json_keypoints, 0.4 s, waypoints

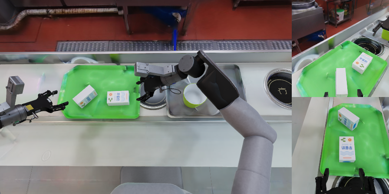R 466 43 254, 0 71 -71, 100 0 0, 69. L 434 373 272, 57 -58 -57, -71 -71 1, 69. Camera 140 9 949, 39 1 -92, -2 -100 -2
{"right": {"points": [465.8, -41.8, 338.7, 421.3, 42.7, 253.5, 510.2, 43.2, 254.0]}, "left": {"points": [364.7, 442.5, 340.7, 402.1, 341.2, 272.0, 465.3, 404.1, 271.5]}}

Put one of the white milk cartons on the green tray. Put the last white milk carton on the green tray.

{"done": true}
